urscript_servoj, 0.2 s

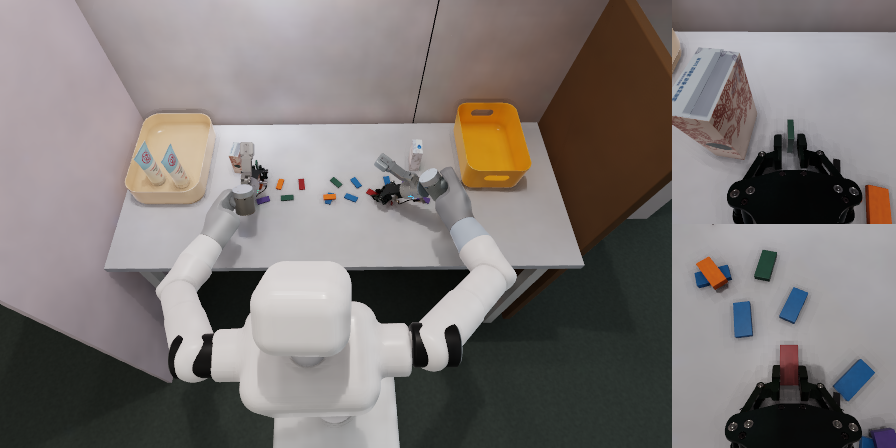R joints 59 41 -69 -61 40 25 43, 595 -205 16, 41 57 -72, 81 -58 0, 19. L joints -49 28 57 -61 -66 22 27, 715 211 22, 86 -1 -50, -1 -100 -1, 16. Camera -193 -46 1184, 50 -1 -87, -3 -100 -1
servoj([1.0253, 0.7101, -1.2021, -1.0562, 0.6982, 0.4285, 0.7498]) # right
rq_move(185) # right
servoj([-0.8497, 0.4804, 0.9915, -1.0666, -1.1480, 0.3885, 0.4716]) # left
rq_move(195) # left

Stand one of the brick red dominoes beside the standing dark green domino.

servoj([1.0243, 0.7132, -1.2031, -1.0655, 0.6958, 0.4291, 0.7403]) # right
rq_move(255) # right
servoj([-0.8477, 0.4803, 0.9912, -1.0711, -1.1483, 0.3873, 0.4744]) # left
rq_move(188) # left
